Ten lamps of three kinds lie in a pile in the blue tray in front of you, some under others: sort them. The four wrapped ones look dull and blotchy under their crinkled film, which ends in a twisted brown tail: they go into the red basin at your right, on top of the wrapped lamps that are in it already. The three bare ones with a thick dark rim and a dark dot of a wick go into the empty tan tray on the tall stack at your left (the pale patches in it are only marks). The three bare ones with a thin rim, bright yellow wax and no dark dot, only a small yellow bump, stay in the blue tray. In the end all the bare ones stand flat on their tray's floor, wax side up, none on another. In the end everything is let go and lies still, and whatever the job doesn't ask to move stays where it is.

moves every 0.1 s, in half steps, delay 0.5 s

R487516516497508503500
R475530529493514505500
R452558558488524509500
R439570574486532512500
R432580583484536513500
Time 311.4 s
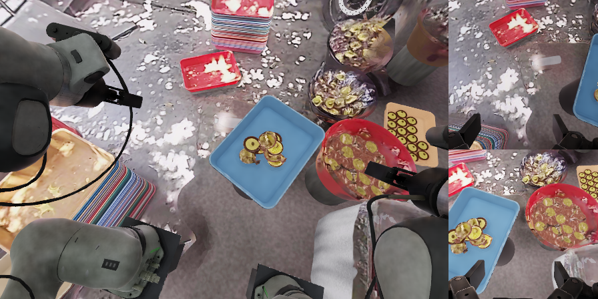C568 R591614283515587547594501466088e528568146 L439614332513587547595502470088e412569183

R433576585484536513500
R436576582484536515500
R434576582484536515500
R435576584484536513500
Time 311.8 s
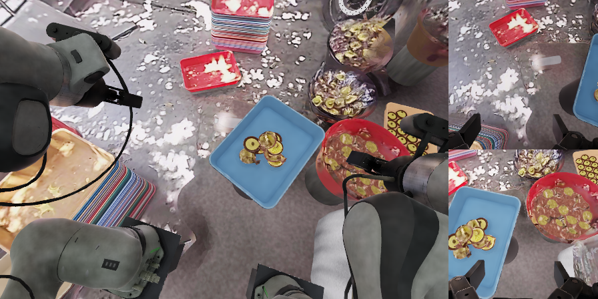C568 R583624291516591538587505451088e529561156 L439614332513587547595502470088e412569183

R435576584484536513500
R435576584484536513500
R436576583484536513500
R437576579484536513500
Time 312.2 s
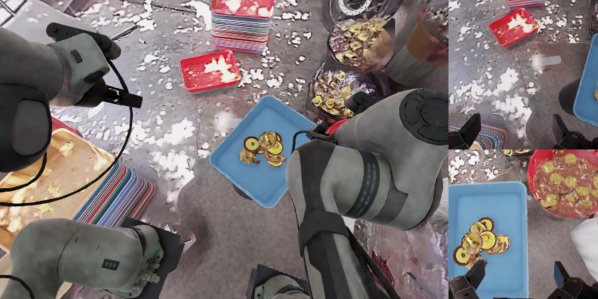C568 R568641308514596522570506429088e533548181 L439614332513587547595502470088e412569183

R439572578484534513500
R455554559488526509500
R468536543491518506500
R485512517496508500500
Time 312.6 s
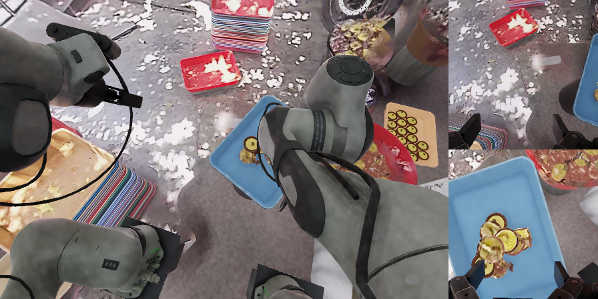C568 R554657324508599508548503412088e542543209 L439614332513587547595502470088e412569183

R493502505
hold
hold
hold
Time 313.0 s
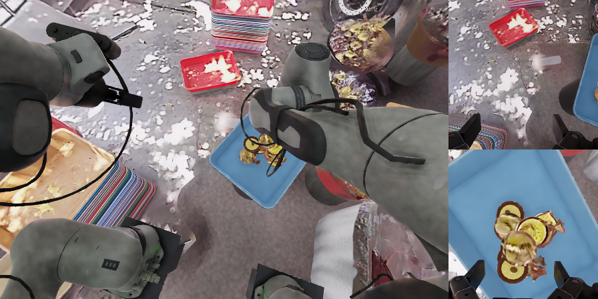C568 R544670337500600498530498405088e553547231 L439614332513587547595502470088e412569183

hold
R500528496
R500558494
R499584498
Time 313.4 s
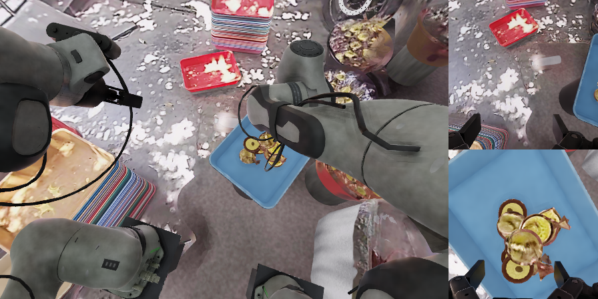C568 R543670338501600497529497404088e555548234 L439614332513587547595502470088e412569183

R501588502
R503562503
R501542502
R501518502
R498514501
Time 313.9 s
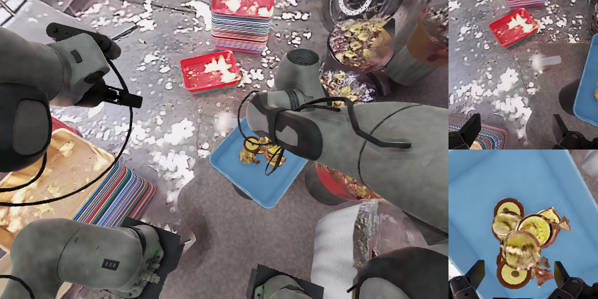C568 R543680336501600497529496404088e557550237 L439614332513587547595502470088e412569183

R499508503501500502460
R501506502501500502460
R501504502501500502460
R498502501500500500460
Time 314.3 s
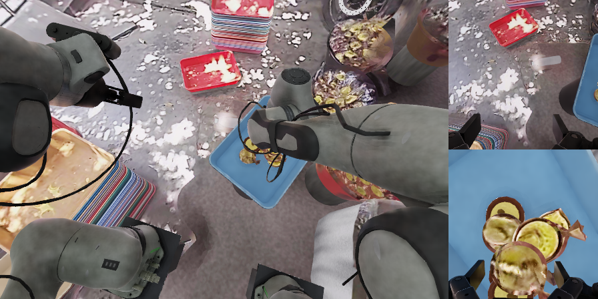C568 R543690336501600497529497404088e559553243 L439614332513587547595502470088e412569183

R498472501500500500460
R498442501500500500460
R513418499500500500460
R522420496
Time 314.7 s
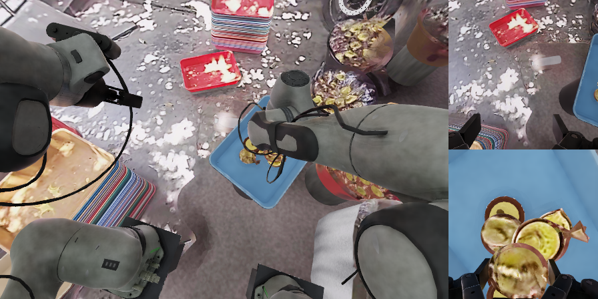C568 R543691336501600497529497404070e559553243 L439614332513587547595502470088e412569183

R518460497
R504490500
R494506500
hold
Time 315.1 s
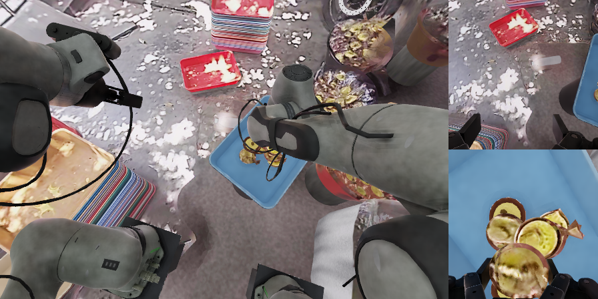C568 R544681337502600498530497404070e558551239 L439614332513587547595502470088e412569183

hold
hold
hold
hold
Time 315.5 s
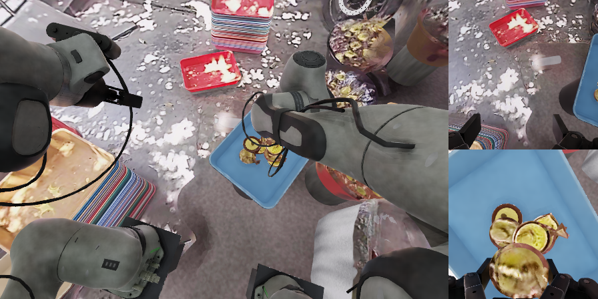C568 R546676336501600497530497405070e556549235 L439614332513587547595502470088e412569184

hold
R529502497 L522516500496504501500
R556504495 L544530502495508504500
R599508489499500503490 L581556504490514506500
R614510489 L600568508488518509500
R624510487 L613578509487520510500
R622512488 L614576511488520509500
R620512489501500504490 L611574508488520507500
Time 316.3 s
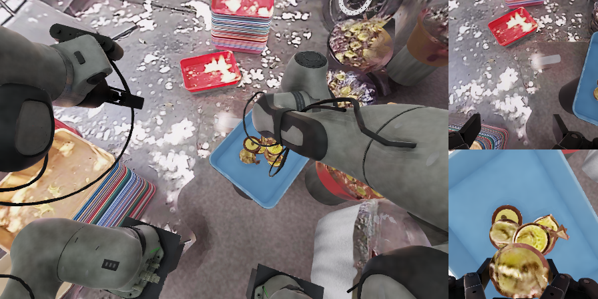C568 R552676336501600497529497404070e557549235 L443617332513589544594503467088e412566187

R624512492 L613574507486518508500
R626510491 L611574509486518508500
R621510490 L614574511487520510500
R622514488499498503490 L611574509488520509500
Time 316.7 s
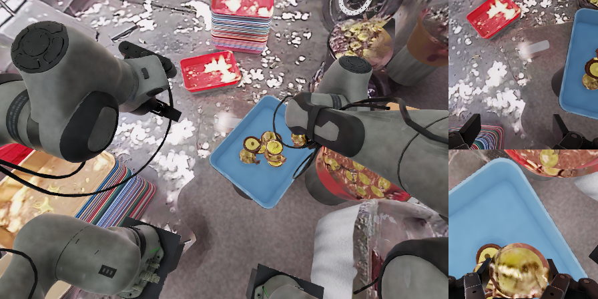C568 R577678333500600497529497404070e563549234 L464632333512593534588506453088e413555201

R625516489 L611574508487520510500
R619534491 L611574509487520510500
R613548492499498503490 L612576511487520510500
R594578493 L610574510488518509500
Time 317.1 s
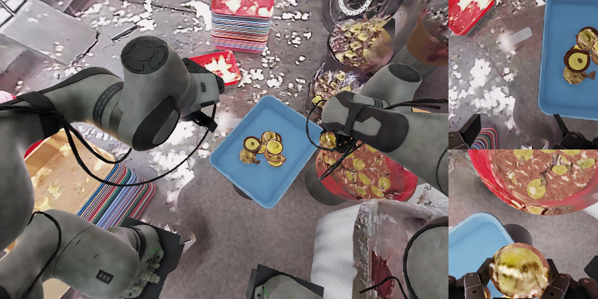C568 R603680330499600498528498404070e571552235 L487648334511597523580506440088e421545224

R585596496 L604570508488518509500
R556616499501500502490 L579552509490514508500
R535622501 L557536507492510507500
R522624502 L524514506
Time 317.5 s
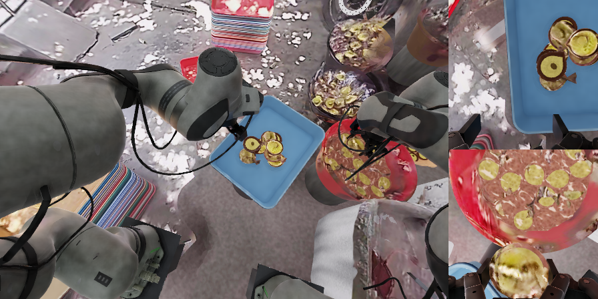C568 R628686327497600497529498404070e581558240 L510664334507599512569504428088e436543248

R520624501 L506502500
R516602502 L496498501
R513580501 L496498500
R509548501
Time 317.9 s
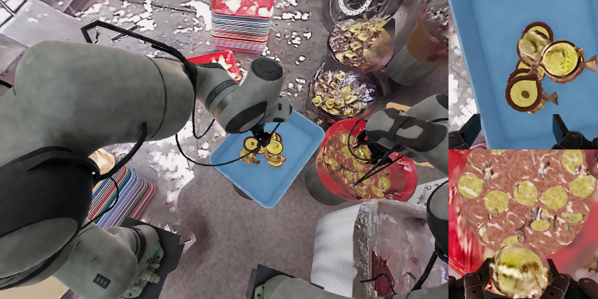C568 R641709326495600497529499404070e593571247 L528676335502600504561502420088e447548266

R504534500
R503522501
R503514501
R503508501500498500517
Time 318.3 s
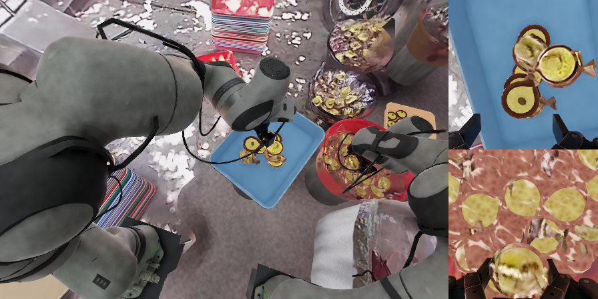C568 R643730326496600498529499404070e599584254 L529676335502600504560502420088e448549269

R502506499500498500517
R502506499500500500517
R500504500500500500517
R500502500500500500509
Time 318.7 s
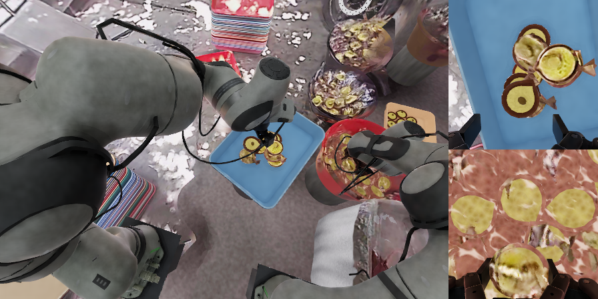C568 R644735326496600498529499404070e601588255 L528676335502600504560502420088e448549269

hold
hold
R502480499 L502530499
R503458501 L502560499
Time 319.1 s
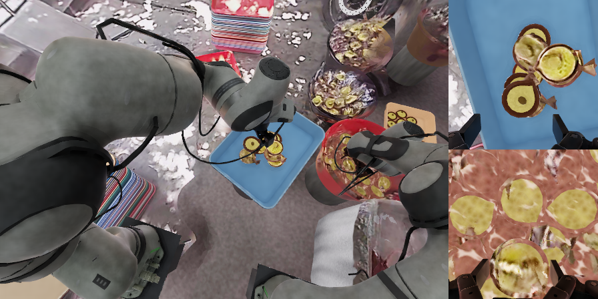C568 R644736326496600498529499404088e601589256 L528676335502600504560502420088e448549269

R502416499 L505586502
R497390497 L507586506500500500500
R496376495502500499500 L505560507
R496378495503500497500 L506540504
R496386495 L504520505
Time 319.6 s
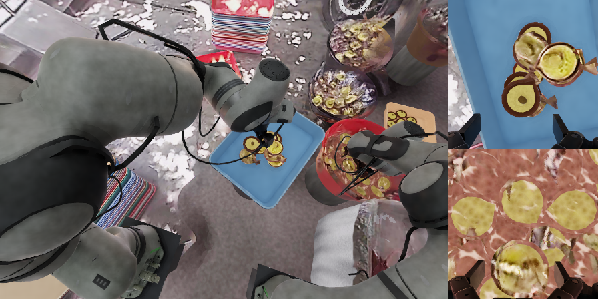C568 R645732327496600498529499404087e600585254 L528681335501600503560502420088e450551271

R496388495501500497500 L501514504
R497410497 L501510504500500500460
R496436495 L503508503500500500460
R496476495 L503504503502500499460
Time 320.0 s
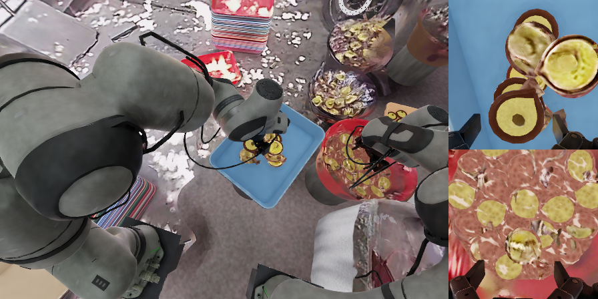C568 R645708327498600499529500404087e594573248 L529695335501600503560502420088e454555278

R499496498 L503502501502500499460
L501472502500498500460
L500442500500498500460
L487418501500500500460
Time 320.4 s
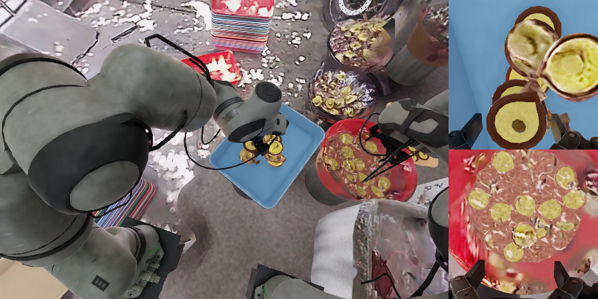C568 R645689327500600500529500404087e587563242 L528697335501600503560502420075e455556279

L477422496
L480464497
L495492498
L506508498
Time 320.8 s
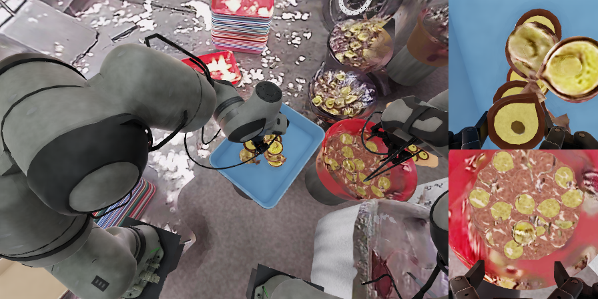C568 R645688327499600500529500404087e587562242 L529692336501600504561503421065e453555277

L506502500
L503498501
hold
hold
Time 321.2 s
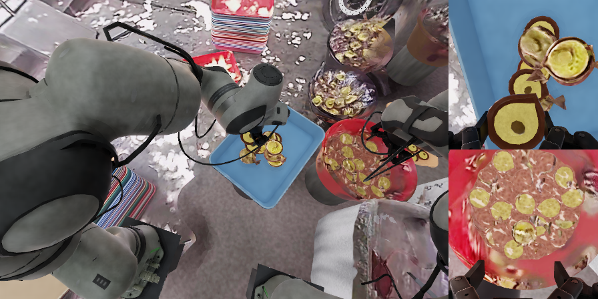C568 R645688327499600500529500404087e587562242 L525682336501600504560503420065e449550270

hold
hold
R478486500 L470496501498498501490
R458474502 L441490502
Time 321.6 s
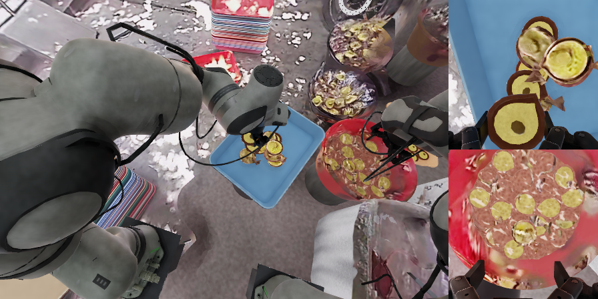C568 R645688327499600500529500404087e586561241 L526682336501600504560502420065e448550270

R409470504499478498500 L395482505500496500490
R379478505499458498500 L374478503500494500490
R361490504499442498500 L364480500500492500490
R370490502499434498500 L368480503500492500490
R372488504499432498500 L368480503500494500490
R369488507499434498500 L365482502498494501490
R369488505499434498500 L365480502498494501490
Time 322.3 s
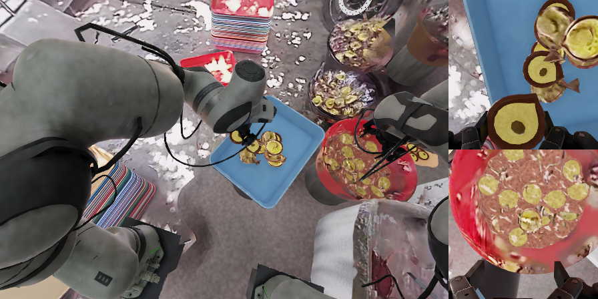C568 R628683328499600499544500410087e579557239 L507679337500600503563502422065e442546263

R371488506499432498500 L370480502498494501490
R371488506499432498500 L369480501498494501490
R369488507499434498500 L366480498498494501490
R373490505497436499500 L364478498498494501490
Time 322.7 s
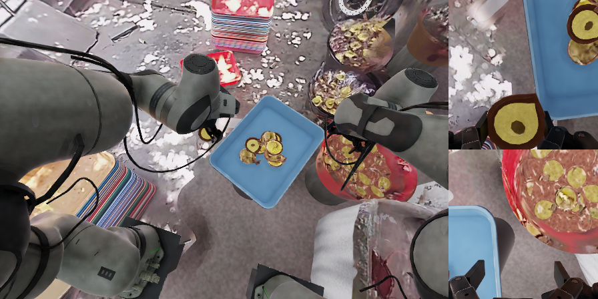C568 R600681330500600499582499443087e569551235 L479676337499600502567502426065e433543251

R377488506497436499500 L365478496498492501490
R409490504497452499500 L364480494499492503490
R437492504500466500500 L365480491499494503490
R479498502500484500500 L366480487499494503490
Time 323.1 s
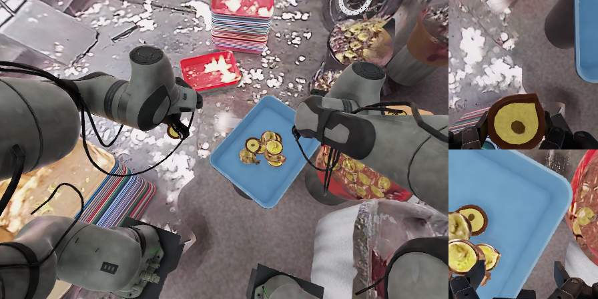C568 R572678331502600499600498491087e560548233 L452671338499600500571501430065e427542241

R494502502 L365478485498494501490
L366478482499494503490
L367480480499494503490
L369480475499494503490
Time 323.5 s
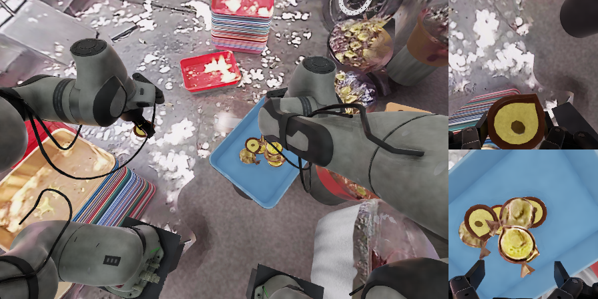C568 R551676332502600498596498528087e556548232 L424667337498600499575501434065e423542233

L368480471498494501490
L367478469496494501490
L367480469496494501490
L372482471496494501490
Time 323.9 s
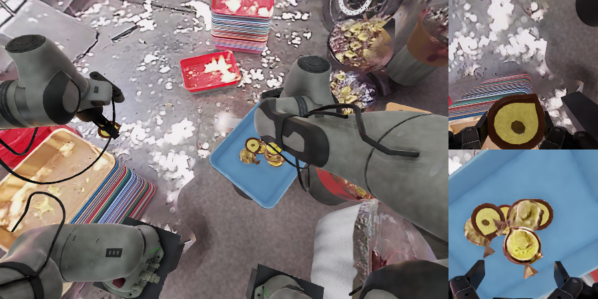C568 R550676332502600498596498529087e555548232 L396663333497600498579501438065e421543230

L374484471498494501490
L404486476499496503490
L431490482499496503490
L472496494
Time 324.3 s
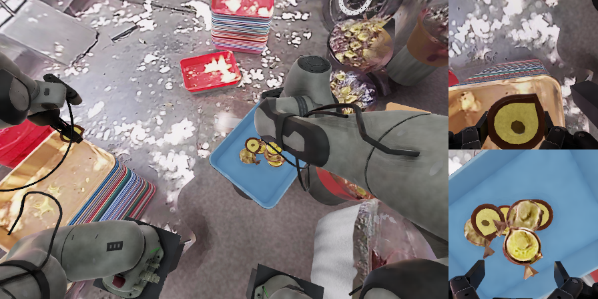C568 R550676332502600498596498529087e555548232 L369659326497600497582500442065e419543230

L486500497
hold
hold
hold
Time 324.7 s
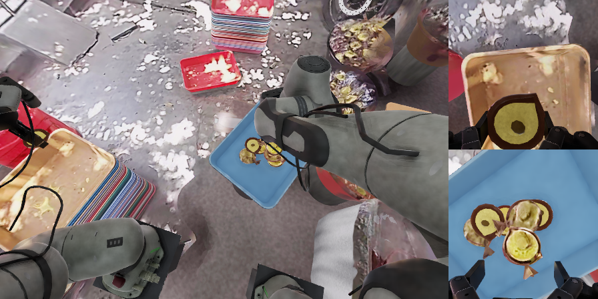C568 R550676332502600498596498529087e555548232 L349656321497600496584501446065e417543234

R500530500 L491530506
R500560500499500496500 L482560509
R502586499 L471606518
R504586500 L467626524
R506560500 L472636522
R502542499 L477636518
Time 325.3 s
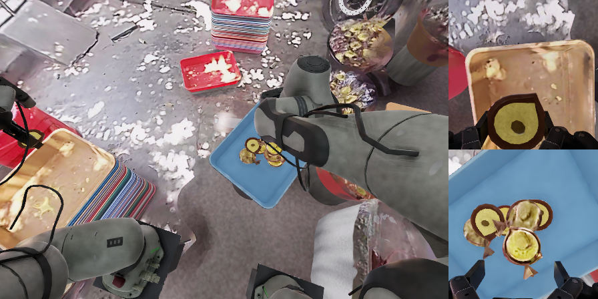C568 R550677332503600498596498529087e556549235 L347657321497600496584501446065e416543239

R500518500 L487616511
R500510500 L492598507
R503506501500500500460 L499564507
R500506500500500500460 L497542503
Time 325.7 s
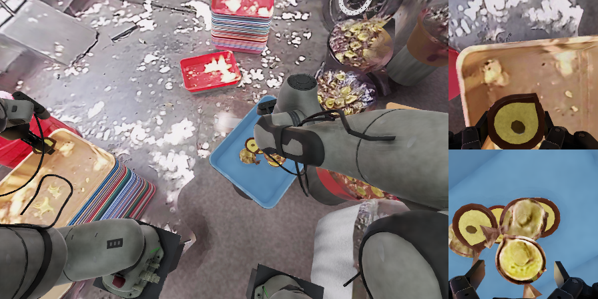C568 R551694332504600497596497529087e560553242 L342681324496600495584500446065e412545257

R500502500500500500460 L497520503
R500500500500500500460 L498514501
R500478500500500500460 L499508503500502500523
R500456500500500500460 L498506501500502500523
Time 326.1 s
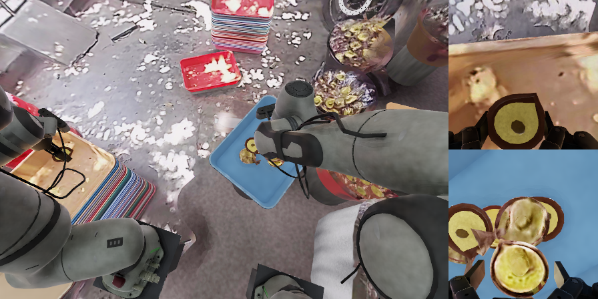C568 R551697332504600498596497529084e561555245 L341702325496600495584500446065e408552277

R499438498500500500460 L496502501500500500523
R500438496 L496502501500500500516
R500468496 L499482503500500500507
R500492496 L501464504
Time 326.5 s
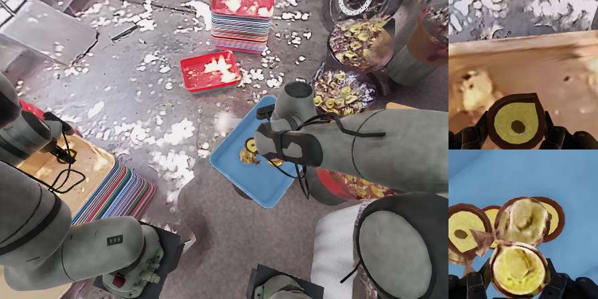C568 R551697332504600498596497529066e561554244 L341706325497600495584500446065e406554281

R499504496 L503426501
L504404499501500497500
L503392497505500496500
L502396495505500496500
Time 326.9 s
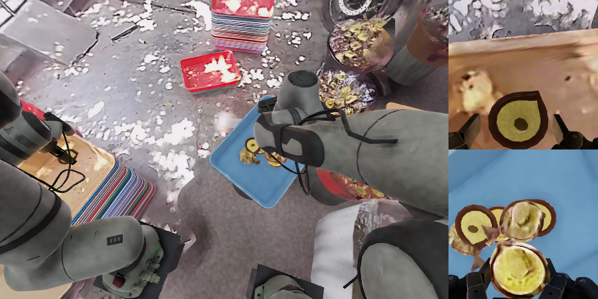C568 R551686333505600498596496529066e558551239 L340705326496600495584500445088e407553279

L500422496503500497500
L503444497501500497500
L499478498
L499494498
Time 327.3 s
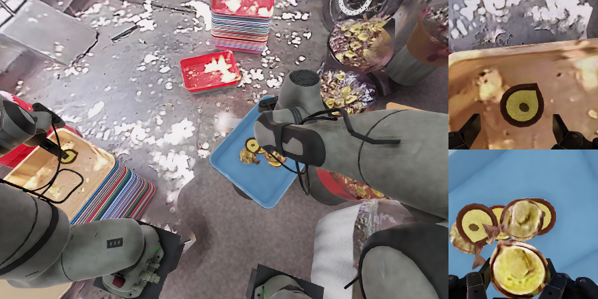C568 R551687333504600498596497529066e558551239 L341687327498600498584500445088e410548268

hold
hold
hold
hold
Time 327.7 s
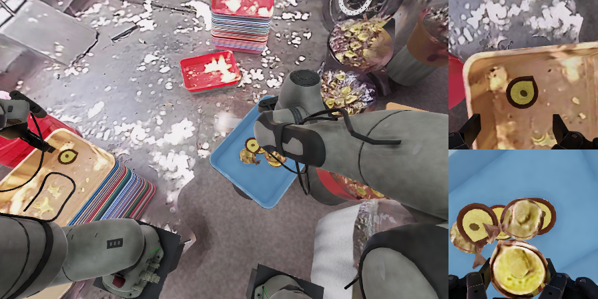C568 R551687332504600498596497529066e558551239 L341675326500600500584500445088e412544256

R527500513
R556502527503500503490
R599506549505500507490
R616514559506500509490
R610542560507500508490
R594566553507498506490
R549590530506498504490
